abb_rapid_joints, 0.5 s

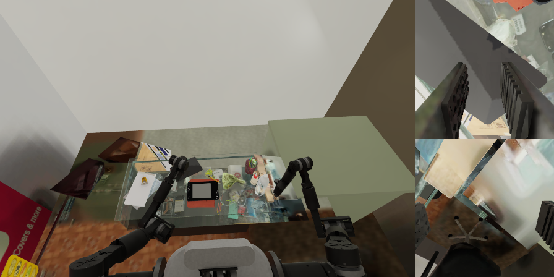R joints -65 61 85 -104 35 124 -28, 483 -430 96, 0 0 -100, 67 -75 0, 80. L joints -123 -108 117 -73 3 93 89, 664 175 67, 27 -10 -96, -83 49 -28, 23. Camera -43 21 1268, 64 -2 -77, -5 -100 -2
T_ROB_R: MoveAbsJ [-64.6,60.9,84.6,-103.6,35.1,124.2,-28.2], vmax, fine, tool0;
T_ROB_R: g_MoveTo 80.0;
T_ROB_L: MoveAbsJ [-122.5,-108.0,116.5,-72.7,3.1,93.0,89.0], vmax, fine, tool0;
T_ROB_L: g_MoveTo 23.4;

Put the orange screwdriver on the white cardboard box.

T_ROB_L: MoveAbsJ [-129.6,-110.4,132.1,-58.8,-13.7,84.3,75.7], vmax, fine, tool0;
T_ROB_L: g_MoveTo 24.0;
